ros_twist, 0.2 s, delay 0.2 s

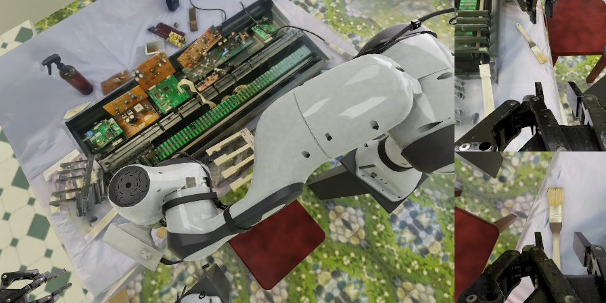R 281 285 117, -9 18 -98, 90 43 -1, 39. L 301 515 238, -8 -68 -73, -100 5 6, 31. Camera 185 128 825, 20 -16 -97, -62 -78 0

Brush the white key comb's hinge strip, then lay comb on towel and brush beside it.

finished: true
